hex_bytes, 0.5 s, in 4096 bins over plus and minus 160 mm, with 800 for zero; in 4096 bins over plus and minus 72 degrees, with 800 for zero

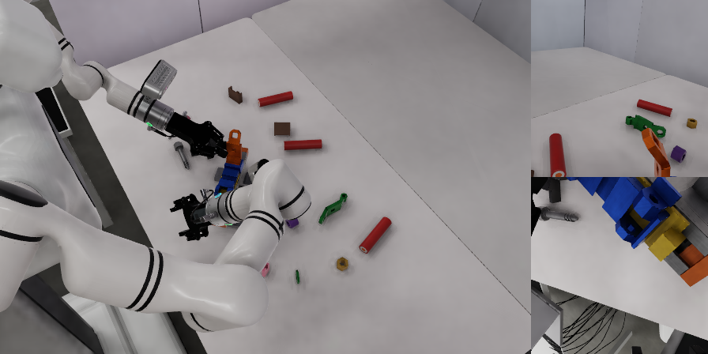R -178 829 473, -63 73 27, 33 56 -75, 46. L -96 815 649, 87 39 -28, -27 -9 -96, 18. Camera 935, 0 82 57, 100 0 0

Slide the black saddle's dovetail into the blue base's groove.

8008008008007FD7FD49F75C72B73A7B4682962907
